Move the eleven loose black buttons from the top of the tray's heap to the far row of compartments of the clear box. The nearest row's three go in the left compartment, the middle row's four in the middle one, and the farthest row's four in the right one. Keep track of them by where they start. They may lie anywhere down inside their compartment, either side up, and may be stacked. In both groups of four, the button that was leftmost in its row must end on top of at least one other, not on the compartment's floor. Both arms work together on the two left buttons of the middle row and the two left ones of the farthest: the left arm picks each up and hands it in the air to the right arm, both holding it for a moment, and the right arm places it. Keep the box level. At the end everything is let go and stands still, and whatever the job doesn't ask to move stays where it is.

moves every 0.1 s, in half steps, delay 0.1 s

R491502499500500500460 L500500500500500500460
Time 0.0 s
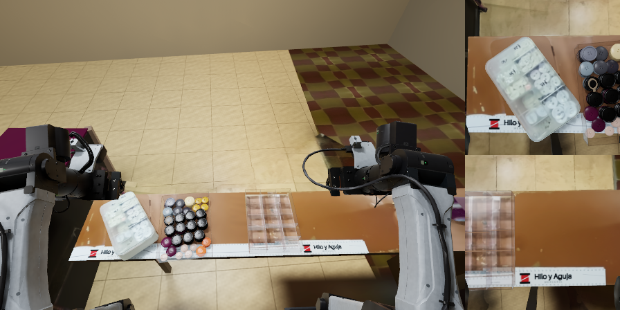C549 R577627340499588548600497506098 L416629334498589545600501502098

R479504499500498500460 L500500500500500500460
R438510497497498501464 L500500500500500500465
R404514494498496499482 L500500500500500500484
R378516492498500499491 L500500500500500500493
R374514490501506498500
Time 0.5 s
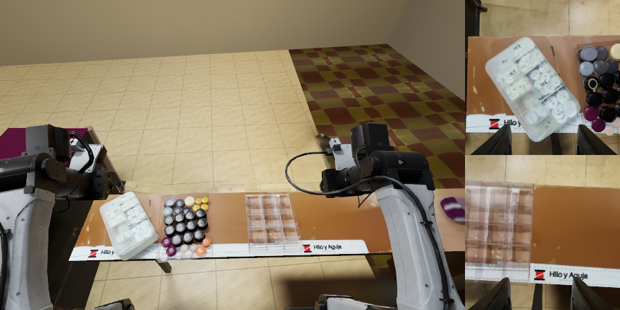C549 R563631340495590544599498514041 L416629334498589545600501502043

R373514491501510498500
R374518494498512499500
R371524502498514499500
R368522507500512500500
R367508509503512502500
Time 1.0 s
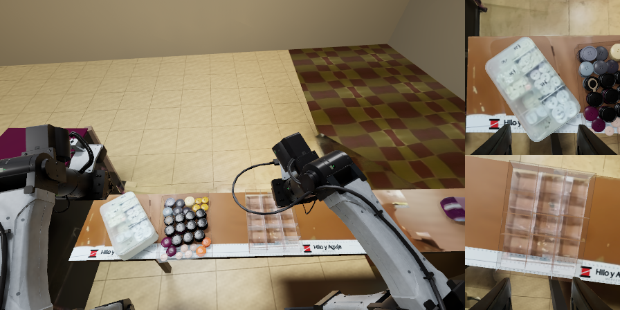C549 R533638336495593538598496522041 L416629334498589545600501502043

R364502509507510504500
R360504509505508503500
R358508505503508502500
R365508505502506504500
R372508505502506504500
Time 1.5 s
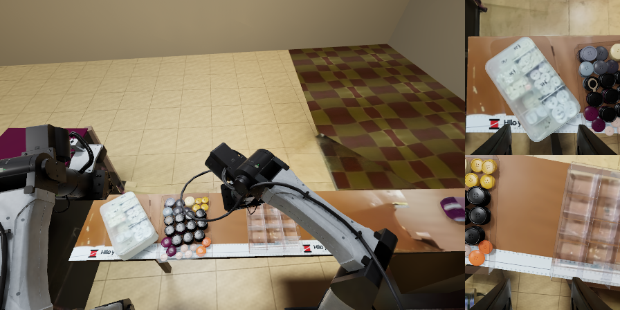C549 R502643335496594535597496524041 L416629334498589545600501502043

R410498505504506505500
R441494508507506504500
R475486510507506504500
R486484510507504504500
R493486507508502503500
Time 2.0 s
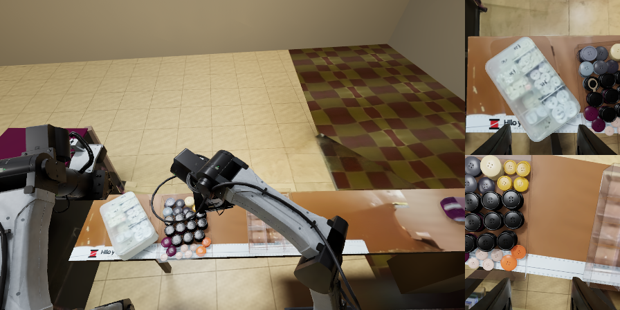C549 R487645335495594533597497523041 L416629334498589545600501502043

R495490508506502501500
R496490507506502501500
R494490506506502501500
R494490506
R495494504
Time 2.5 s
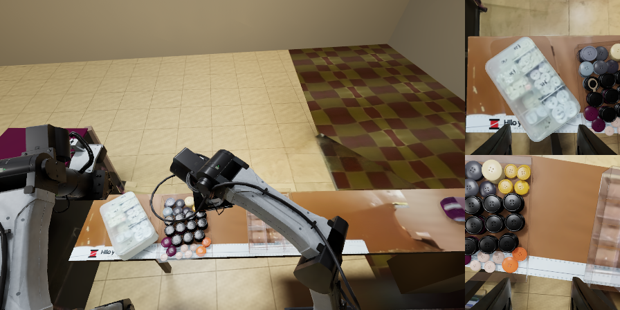C549 R487644335495594535597497522041 L416629334498589545600501502043

hold
hold
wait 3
R496508500498494499500
R493518500497488498500
R482556496488466493500
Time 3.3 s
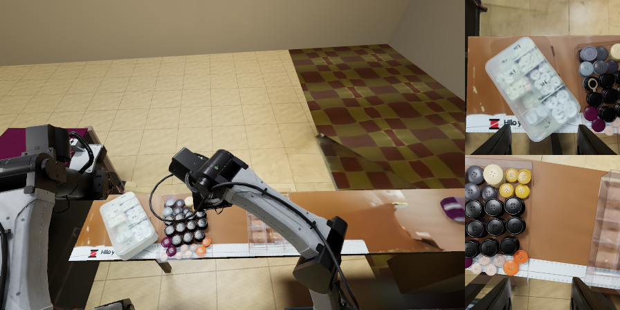C549 R486644336494593537598497522041 L416629334498589545600501502043

R473594490479444484500
R470628481470426476500
R465638476465414476500
R465644476463410477500
R465642476463410479500
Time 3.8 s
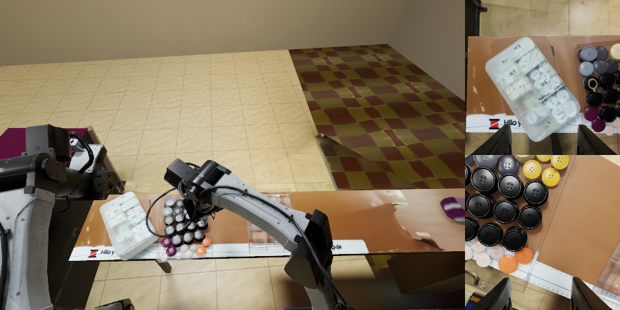C549 R478662334492597524583493555041 L416629334498589545600501502043

R474622474468424483500
R479602473474440489500
R487568475483460497500
R492546476488476500500
R502532478489488498500
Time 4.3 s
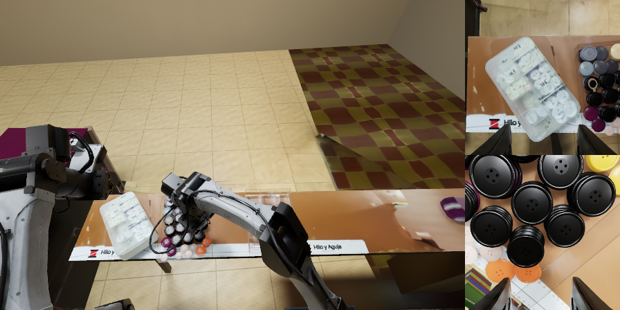C549 R472682332496600509557495582041 L416629334498589545600501502043

R502528478489492498500
R504524479489494498500
R504524482489494498500
R506522483489494498500
R506522483491494499500
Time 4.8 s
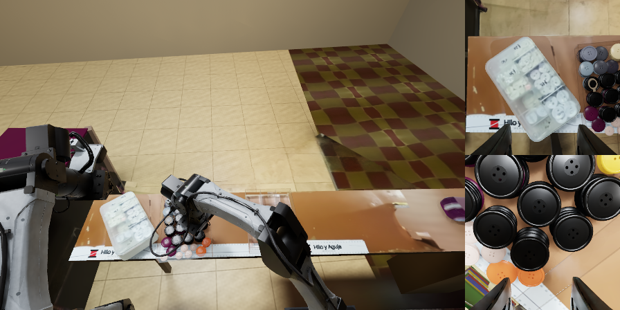C549 R472683331495600508555496583041 L416629334498589545600501502043

R508520484491496499500
R508518484490496496500
R503508488493496500500
R503506492
R504506493
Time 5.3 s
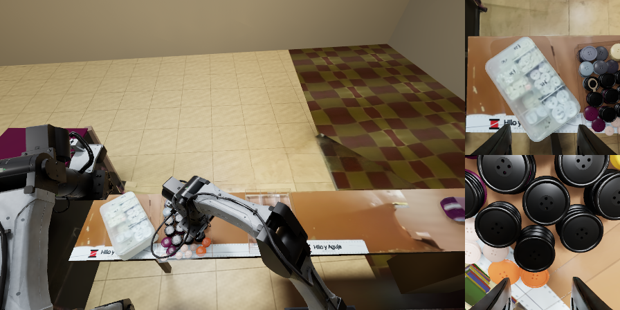C549 R472686329495600505554498584041 L416629334498589545600501502043

hold
hold
R501496503
R501496503
R501496503
R501496503
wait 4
R497512501
R496524502
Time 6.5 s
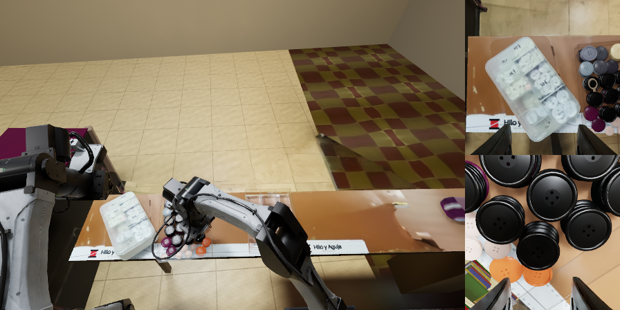C549 R472687329496600504553499585041 L416629334498589545600501502043

R498524499
R500524500
R498524499
R498526499
R499530497
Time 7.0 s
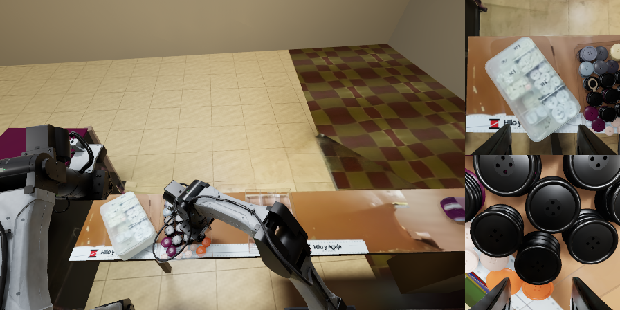C549 R471690329494600505553499585041 L416629334498589545600501502043

R499528497
R502530497
R502532497
R502532497497502493500
R502528497497502493500
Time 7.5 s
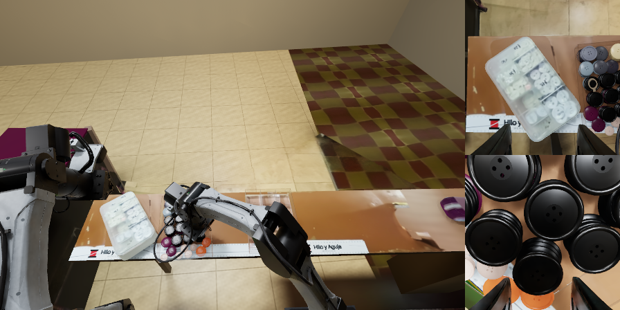C549 R471692329493600505553499585041 L416629334498589545600501502043

R502524497
R499518497
R499516497
R499516497
R499516497
R499514497
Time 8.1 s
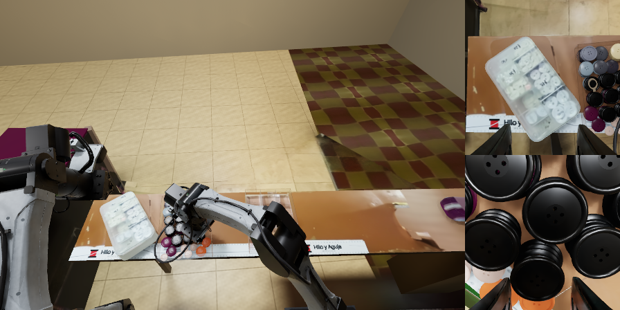C549 R472694329495600504553499585041 L416629334498589545600501502043

R499506497
hold
hold
hold
hold
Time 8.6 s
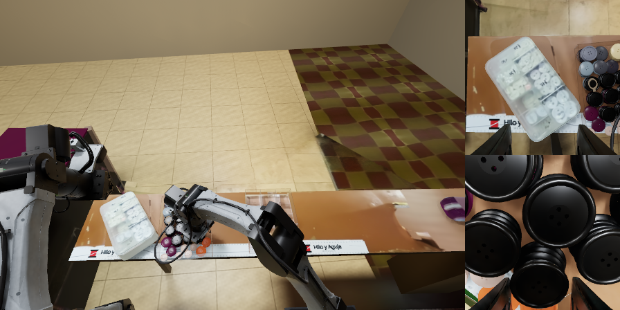C549 R472696329496600503553499585041 L416629334498589545600501502043

R499498502502500501491
R499498502502500501491
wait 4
R500498500500500500507
hold
R500488500502500501500
R500478500502500504500
R499446502506500509500
R498414503511500516500
R507404511513504517500
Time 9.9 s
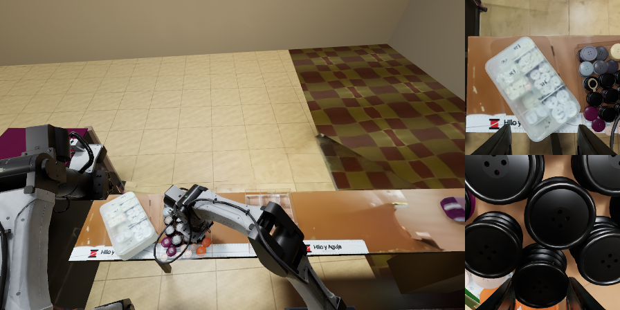C549 R471694329495600504553499585035 L416629334498589545600501502043

R517408518511510516500
R557440545506532509500
R594468568501552503500
R625480598500570500500
R634476610500578500500
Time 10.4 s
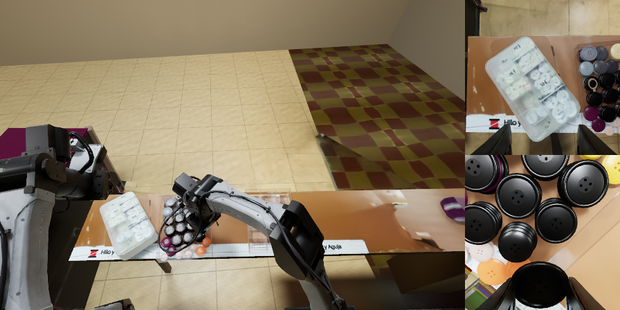C549 R479684335490599509566500575035 L416629334498589545600501502043

R632472606502578501500
R632470602502578501500
R633474597503578499500
R631476599504578500500
R605484585506562501500
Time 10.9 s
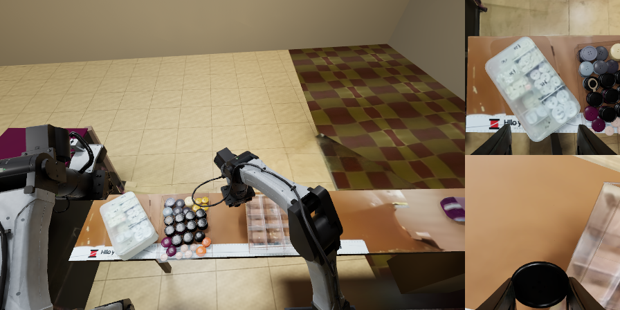C549 R506684357498599510595499532035 L416629334498589545600501502043

R580494572506548501500
R548508544504526500500
R527516529503514499500
R516516520501506498500
R517516511
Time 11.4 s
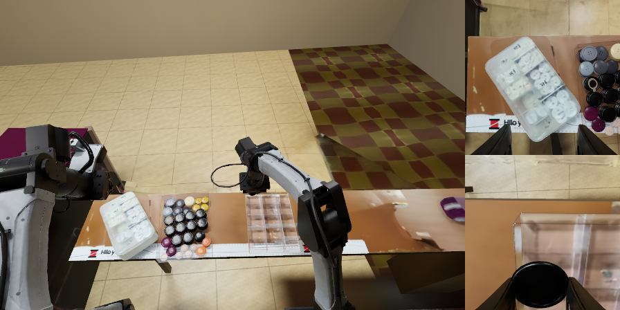C549 R518683367500599513600499509035 L416629334498589545600501502043

R516516508
R516512508
R515512507
R516512505
R516512505
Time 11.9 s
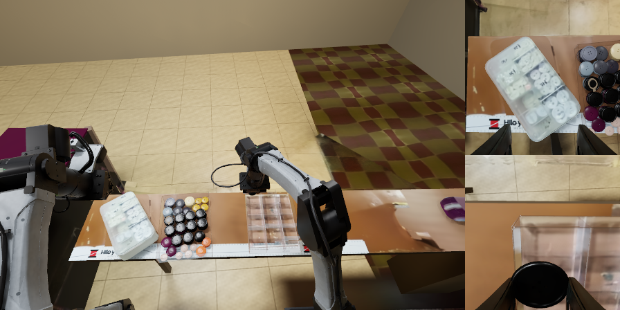C549 R519684368500599513600499509035 L416629334498589545600501502043

R513510506
R508506503
R503504502
hold
hold
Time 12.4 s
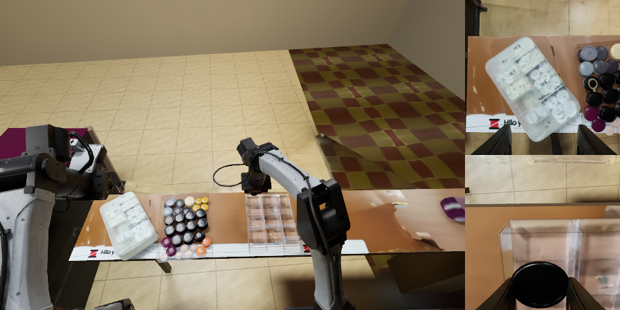C549 R521685368501599512600498507035 L416629334498589545600501502043

R500508500
R502516501
R501528498
R502532497
R503526495
R502520497
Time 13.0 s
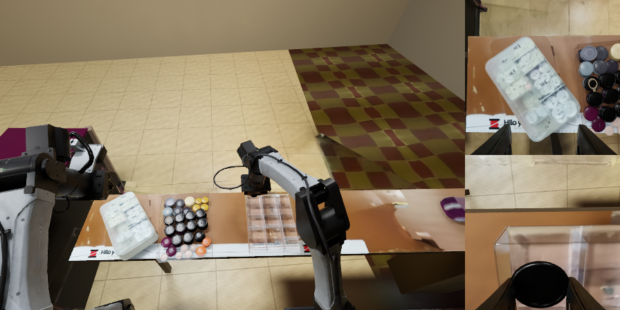C549 R521690369501599513600498507035 L416629334498589545600501502043

R501516498
R501518498
R500520496
R502520497
R501520498
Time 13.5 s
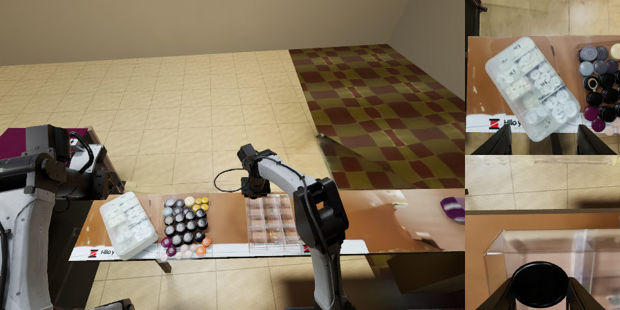C549 R521693369501599513600498507035 L416629334498589545600501502043

R501514498
R499508497
hold
hold
hold
R501500498499500502514
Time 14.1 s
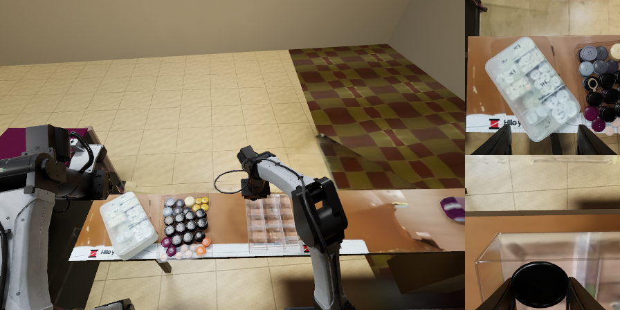C549 R521695369501599513600498507035 L416629334498589545600501502043

R501500498499500502507
hold
hold
hold
hold
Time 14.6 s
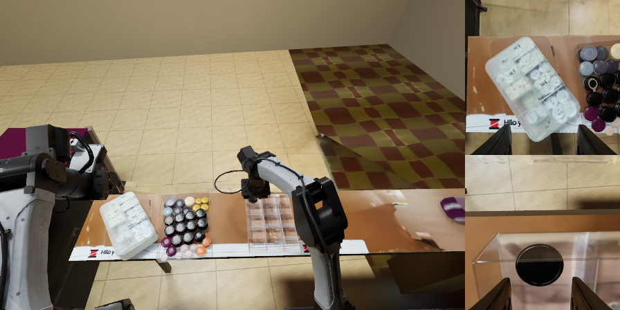C549 R521695369501599513600498507041 L416629334498589545600501502043

hold
R499476497505500503500
R499452497508500505500
R499422497514500509500
R496392500520498510500
R469398485520486510500
R442422468515474507500
R402454438508454503500
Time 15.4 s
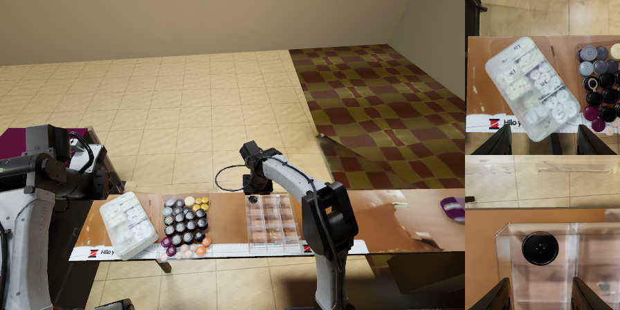C549 R520685368498598519600500508041 L416629334498589545600501502043

R369472411503438499500
R357472401501430498500
R357470401500430500500
R354468409502430501500
R347470416502428504500
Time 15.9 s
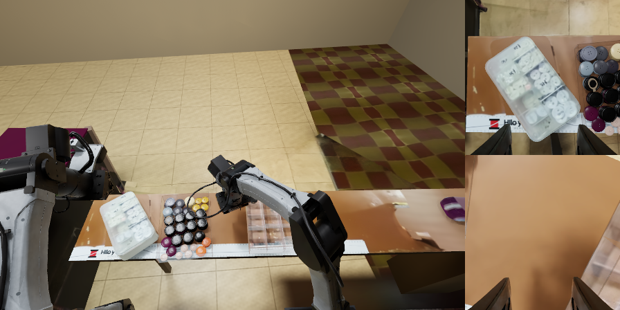C549 R496684349494599515589498546041 L416629334498589545600501502043

R348484412501428503500
R350490408500430500500
R375496421499442502500
R398502436501454503500
R437506458500472504500
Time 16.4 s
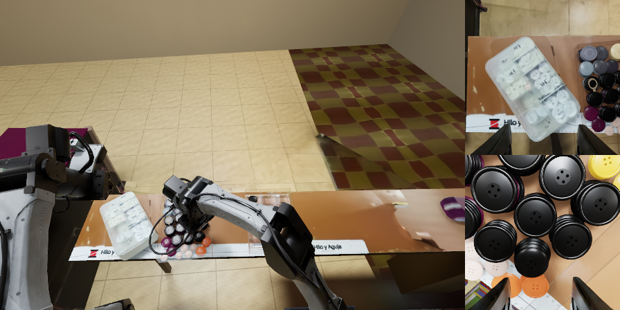C549 R469684331490599511561498579041 L416629334498589545600501502043

R460506473501484506500
R475500484501492506500
R482498487502494504500
R488500485
R489498484
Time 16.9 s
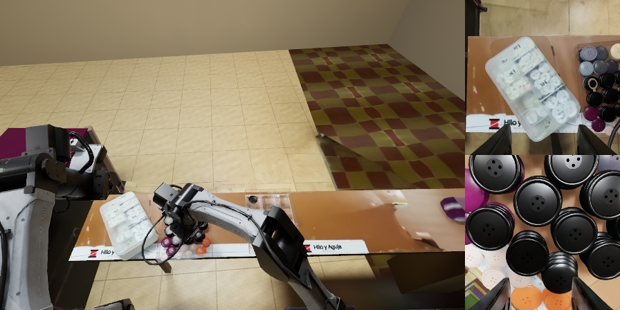C549 R464687328488599510555498583041 L416629334498589545600501502043

R489496484
R488496485
R488496485
R490496489
R494496494
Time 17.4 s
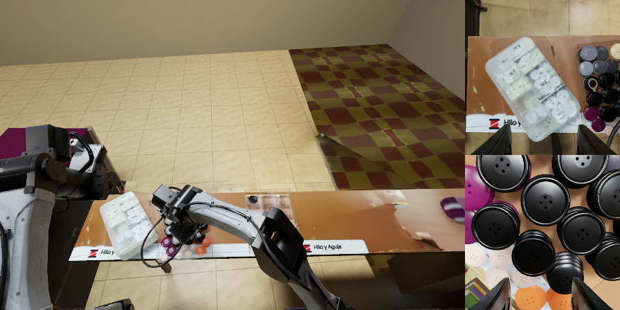C549 R463687327488599510554498584041 L416629334498589545600501502043

R497496498
R498496499
R497496501
R497496501
R497496501
R499496502
R499496502
R499496502
R499496502
R499496502
R497510501
R494522501
R498524499
R506534494496500495500
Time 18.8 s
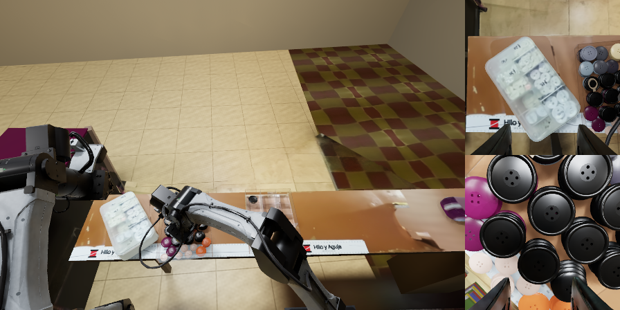C549 R461687327485598512553498585041 L416629334498589545600501502043

R507538493496500495500
R506542494496500495500
R509544494495500492500
R510540492495500492500
R510540492495502492500
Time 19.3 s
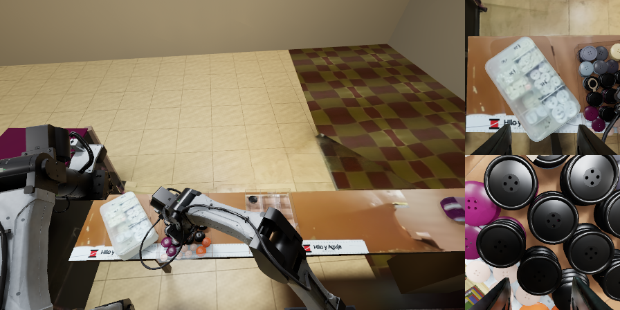C549 R460689328484598512553498585042 L416629334498589545600501502043

R510540492495500492500
R510540492495500492500
R511536493495502492500
R511530493494502494500
R511526493496502495500
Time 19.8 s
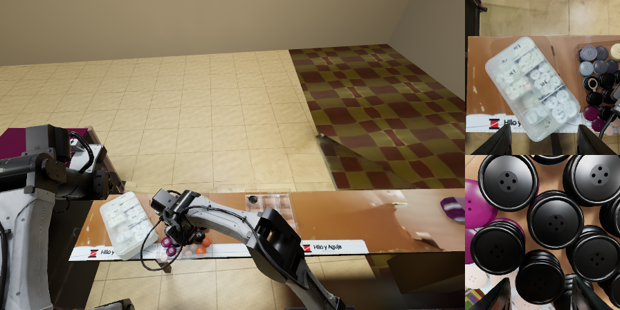C549 R460692327485598512553498585042 L416629334498589545600501502043

R510526492496502495500
R511524493496502495500
R508518495
R505514496
R501508498
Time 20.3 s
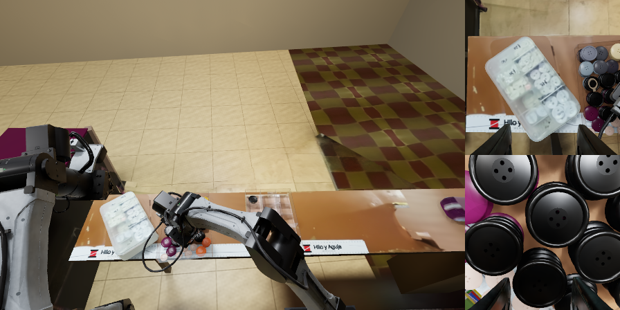C549 R461694327487599511553498585042 L416629334498589545600501502043

hold
hold
hold
hold
R500498500500500500490
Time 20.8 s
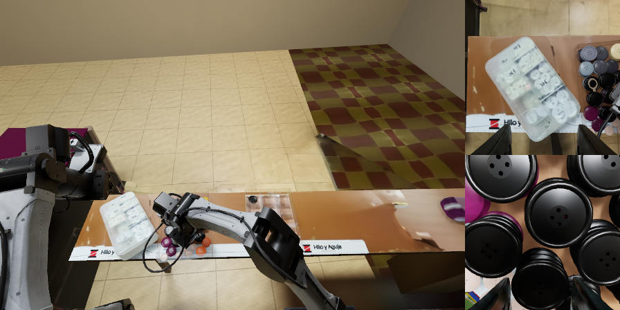C549 R462695326487599510554498584042 L416629334498589545600501502043

R500498500500500500490
R500498500500500500495
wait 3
R500498500500500500507
hold
R499488502
R499480502502500504500
R493450503505500510500
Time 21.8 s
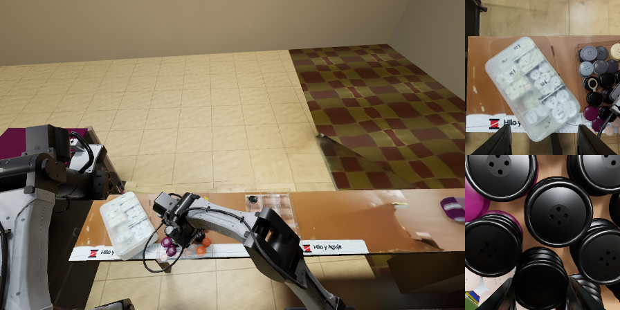C549 R462695326488599510554498584035 L416629334498589545600501502043

R492418505509498515500
R498404511510502518500
R505394518511506521500
R543414541509524515500
R579440559505538508500
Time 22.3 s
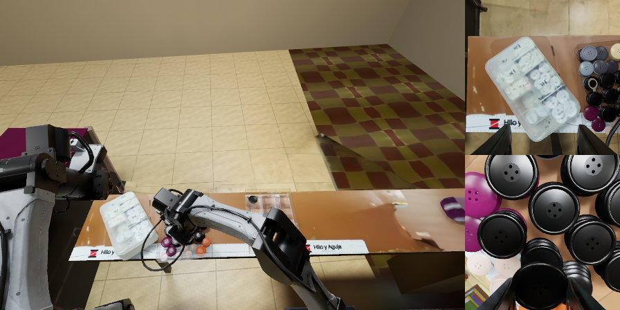C549 R462687326483598512554499584035 L416629334498589545600501502043

R617462585501556503500
R634470598500564500500
R639468599500568500500
R638466596503568499500
R639466594503568499500
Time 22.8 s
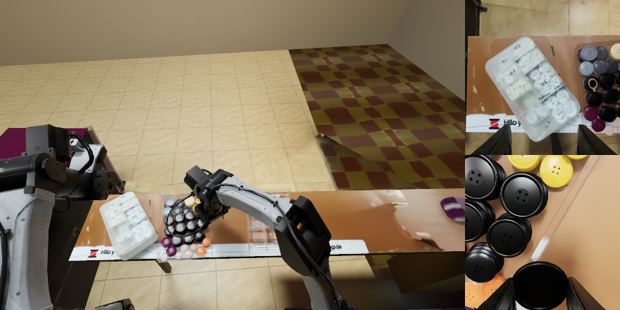C549 R484684343489598514581501559035 L416629334498589545600501502043

R640468593504566498500
R640472593502566497500
R638474592505564496500
R608480577507550497500
R580490564508536498500
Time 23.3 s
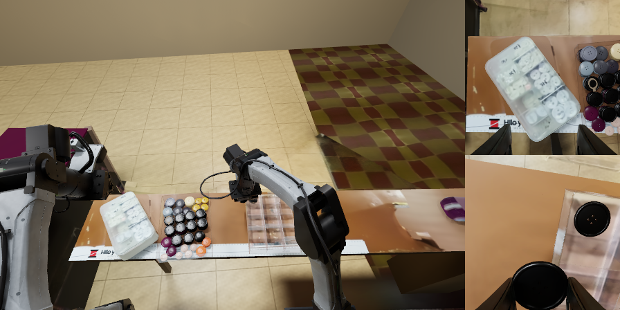C549 R512683362498599513598500519035 L416629334498589545600501502043

R548506540507520497500
R531514526505510496500
R522512518505506496500
R521510511502504497500
R524510508
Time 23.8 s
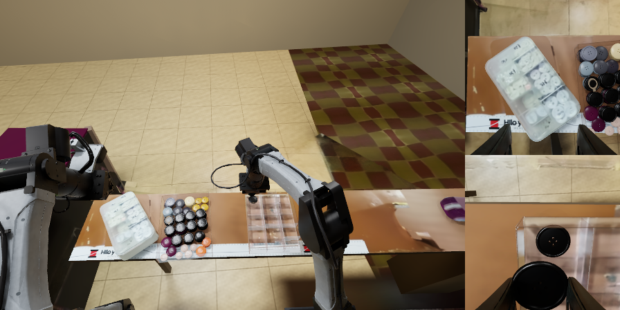C549 R518684368498599516600500508035 L416629334498589545600501502043

R522510507
R520508506
R518508504
R518508504
R516506505
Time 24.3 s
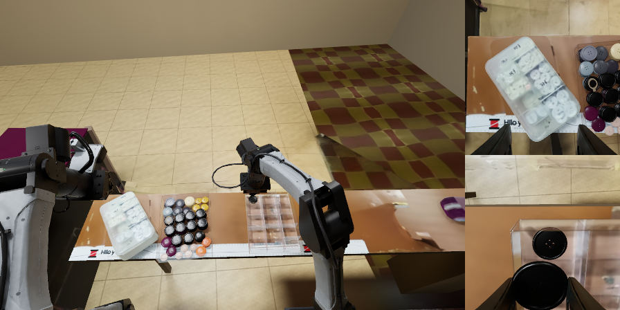C549 R519684368499599516600500507035 L416629334498589545600501502043

R510502504
R504502500
R502502501
hold
hold
